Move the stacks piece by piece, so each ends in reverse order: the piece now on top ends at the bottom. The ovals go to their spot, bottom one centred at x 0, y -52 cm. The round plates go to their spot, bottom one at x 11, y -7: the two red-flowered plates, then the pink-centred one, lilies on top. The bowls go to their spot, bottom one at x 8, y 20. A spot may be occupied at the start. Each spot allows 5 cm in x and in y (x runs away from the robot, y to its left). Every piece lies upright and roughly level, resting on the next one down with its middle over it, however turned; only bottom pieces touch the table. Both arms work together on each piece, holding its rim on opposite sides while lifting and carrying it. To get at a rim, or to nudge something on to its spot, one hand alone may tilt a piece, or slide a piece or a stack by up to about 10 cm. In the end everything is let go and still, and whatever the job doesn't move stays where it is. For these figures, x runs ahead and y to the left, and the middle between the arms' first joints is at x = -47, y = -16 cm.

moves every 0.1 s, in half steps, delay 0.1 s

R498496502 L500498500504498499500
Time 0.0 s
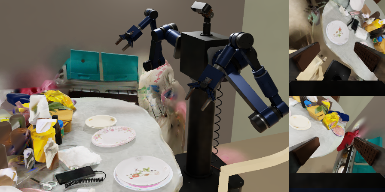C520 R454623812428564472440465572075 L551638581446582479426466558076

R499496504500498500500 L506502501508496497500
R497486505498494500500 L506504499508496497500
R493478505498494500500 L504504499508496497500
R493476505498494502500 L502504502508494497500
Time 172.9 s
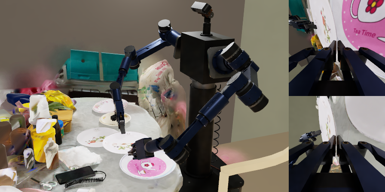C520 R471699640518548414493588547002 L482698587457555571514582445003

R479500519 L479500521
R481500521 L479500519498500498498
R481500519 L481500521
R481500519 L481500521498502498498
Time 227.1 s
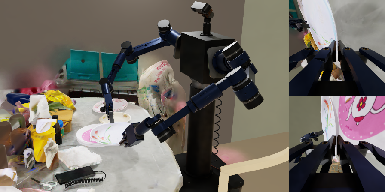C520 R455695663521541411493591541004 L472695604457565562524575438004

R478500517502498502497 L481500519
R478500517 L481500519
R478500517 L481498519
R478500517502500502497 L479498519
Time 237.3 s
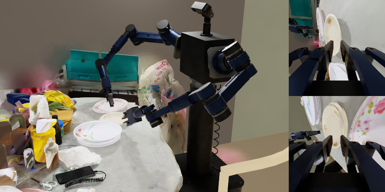C520 R449698738530562427482579559019 L470702688459552575528585455017

R504502497 L501504504
R502502498 L501504504
R502504500 L498504502
R504504499 L498504502
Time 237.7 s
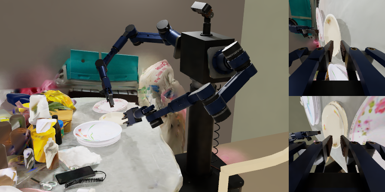C520 R449699738530562427482579559019 L470703689459552575528585455017

R502502500 L501504504
R502502498 L501504504
R502504498 L500504502
R504504497 L498504502
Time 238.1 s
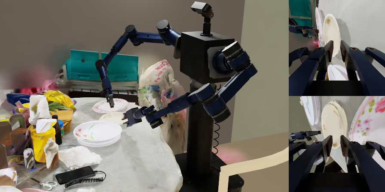C520 R449700738530562427482579559019 L470704689459552575528585455017

R504502499 L499504504
R504502499 L501504504
hold
hold
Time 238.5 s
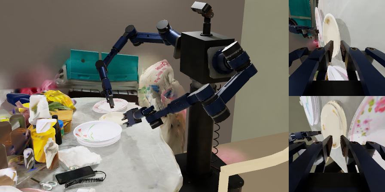C520 R449701738529562427482579559019 L469705690459552575528585455017

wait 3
L499506504
L497510507
L497510507
L497508507
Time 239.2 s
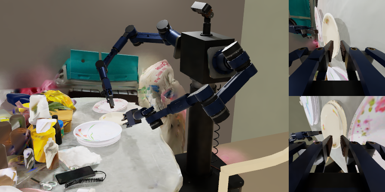C520 R449701738529562427482579559019 L469706691459552575528585455017

L497506509
L497506509
L497506507
L499504504
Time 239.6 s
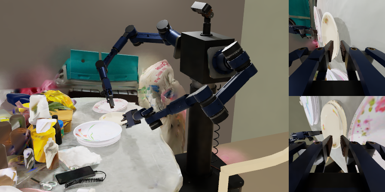C520 R449701738529562427482579559019 L468707692459552575528585455017

L499504504
L497504505
L497502505
L499502504
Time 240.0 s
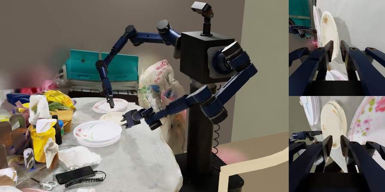C520 R449701738529562427482579559019 L468708693459552575528585455017

L499502504
L499504504
L499504504
L499502504
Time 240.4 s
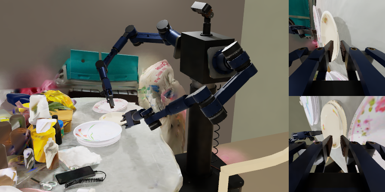C520 R449701738529562427482579559019 L467709694459552575528585455017

L498500502502500500483
L500500500502500500483
L500500498500500500491
hold
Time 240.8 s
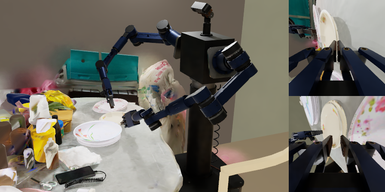C520 R449701738529562427482579559019 L467709694459552575527585456002

hold
hold
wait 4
L500502500504500501498
L500504500509500505498
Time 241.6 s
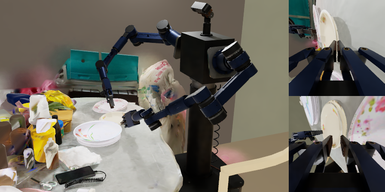C520 R449701738529562427482579559019 L467709694459551575527586456002

L502504500509500505498
L502504500509500505498
L500504498511500504498
L502504498511498504499
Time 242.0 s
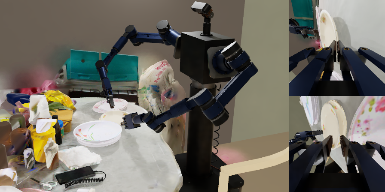C520 R449701738529562427482579559019 L467710694458545578523589461002

L500504498505498503499
hold
hold
hold
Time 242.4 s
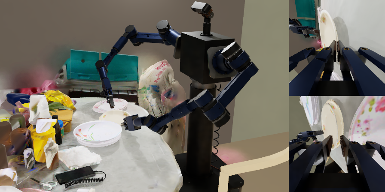C520 R449701738529562427482579559019 L468710693457542579522590464002

hold
hold
hold
hold
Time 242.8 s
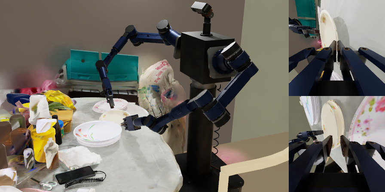C520 R449701738529562427482579559019 L467710693456542579522591464002

R501504496
R502506490502500500500
R504506487502502498500
R504506489
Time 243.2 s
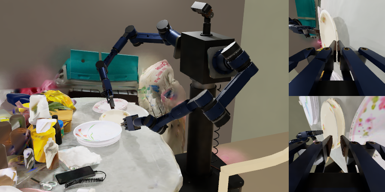C520 R450701736530562427482578560019 L467710693456542579522591464002

R503506491
R503506491502500498500
R503504493
R503504493
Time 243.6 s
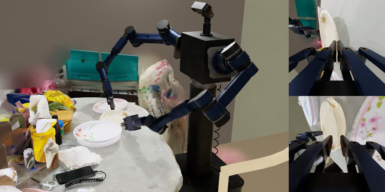C520 R450703735530562427484578560019 L467710693456542579522591464002

R501504494
R501504496
R501504496
R501504496
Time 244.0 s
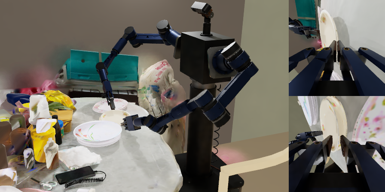C520 R451703733530562427484578560019 L467710693456542579522591464002

R503502495
R501502496
R502504498
R504504497
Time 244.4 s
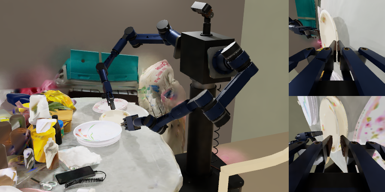C520 R451704733530562427484578560019 L467710693456542579522591464002

R501502496
R501502496
R501504496
R501504496
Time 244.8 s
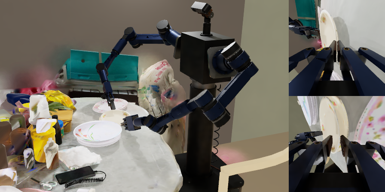C520 R451704732530562427484578560019 L467710693456542579522591464002

R501504496
R502502498
hold
hold
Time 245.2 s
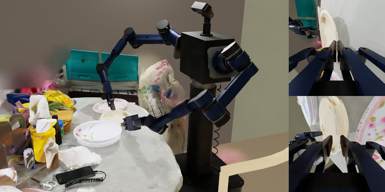C520 R451705731530562427484578560019 L467710693456542579522591464002

R500500500500502500481
R500500500500502500481
R502500500500500498490
hold
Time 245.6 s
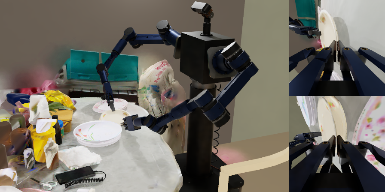C520 R451706732529562427484578561003 L467710693456542580522591464002

hold
hold
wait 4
R500492500 L500490500
R500482500 L502480498
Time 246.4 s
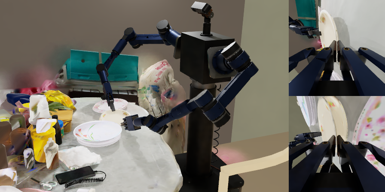C520 R451705732529562427485578561003 L467710693456542580522591464002

R503480495 L505476493
R509480491 L507476491
R511482490 L506476489500502500498
R511484490500502502498 L508478487
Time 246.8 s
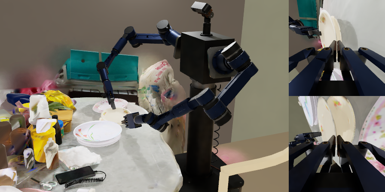C520 R452701730529562427485578561003 L469706692457542580522591464002

R512486488 L510478484498502500498
R514488488 L512478484
R514490486498500500498 L512480484498502502498
R516492483 L511482482
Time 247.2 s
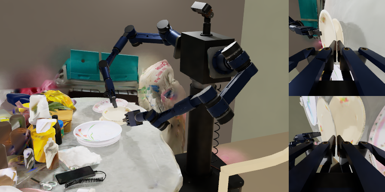C520 R455698727528562427486578560003 L471701689457543580522590463002

R516492485498502500498 L511482482500502500499
R516492485 L513482482500504498498
R518494483 L513484480
R517496481 L513486480498502500498
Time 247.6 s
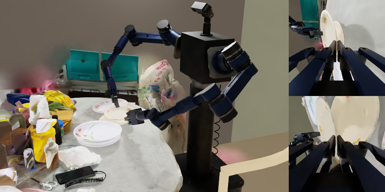C520 R458696724528561426487579560003 L473698685459544580521590462002

R517496481500502500497 L515488480
R519496481 L515490478498502500498
R519498481 L515492478
R517498479498502502497 L515494478498502498498
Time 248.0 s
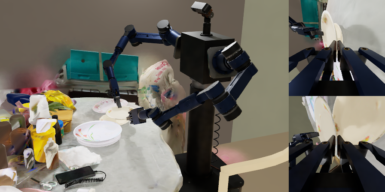C520 R462695720527561425488579560004 L477695681460544580520590460002

R519498479 L517498477
R519500481 L515498478498502498498
R517500479498500500497 L515500478
R517500477 L513500476498502498498
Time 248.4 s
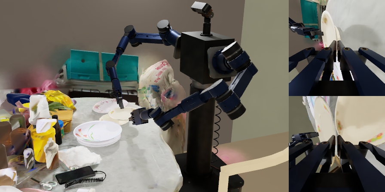C520 R466695715525560424488580559004 L480695675462546580520589458002

R519500477500502500497 L515500478
R519500477 L513500476498500498498
R517500477498500498497 L515500476
R517500477 L513500476498502498498
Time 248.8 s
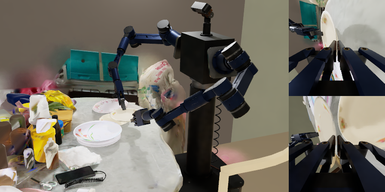C520 R469695711525560424489580559004 L483695671463548580520588457002

R517500477498502500497 L513500476
R517500475 L512500474496500499498
R517500475 L513500476
R515500476 L511500476498502498498
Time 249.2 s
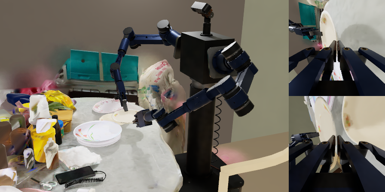C520 R472695706524559423490580558004 L486695666465550579520587455002

R515500476498500500497 L512500474
R515500476 L510500472496500499498
R515500476 L510500472
R514500474498500500497 L510498472498500498498
